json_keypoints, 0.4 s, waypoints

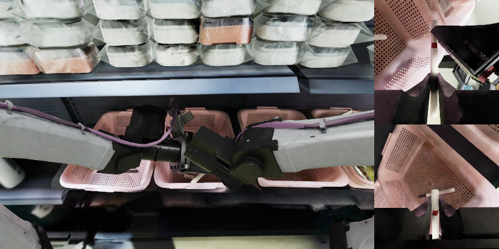R 249 -97 123, 82 -23 -53, -55 -58 -60, 11. L 210 -43 112, 19 -89 -41, -48 -45 75, 10. Camera -94 5 532, 76 0 -65, -1 -100 -1
{"right": {"points": [150.9, -69.3, 186.2, 257.4, -88.1, 132.0, 240.3, -106.2, 113.5]}, "left": {"points": [186.3, 64.3, 161.9, 202.3, -49.4, 123.9, 217.0, -35.6, 101.0]}}

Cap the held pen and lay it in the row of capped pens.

{"right": {"points": [150.4, -69.8, 185.7, 253.0, -91.1, 126.3, 241.8, -102.6, 114.4]}, "left": {"points": [186.4, 65.4, 160.3, 204.7, -45.7, 117.7, 214.2, -36.6, 102.7]}}
